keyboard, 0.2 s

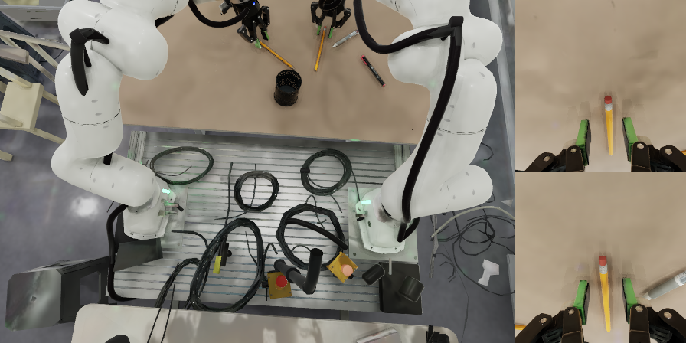R 243 963 752, -8 94 -33, 97 0 -24, 32. L 18 956 709, 35 88 -32, 67 0 74, 32. Camera 983, 0 97 24, 100 0 0

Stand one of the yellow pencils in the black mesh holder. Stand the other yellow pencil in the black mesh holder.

R> a1 f1 L> d1 f2 x1
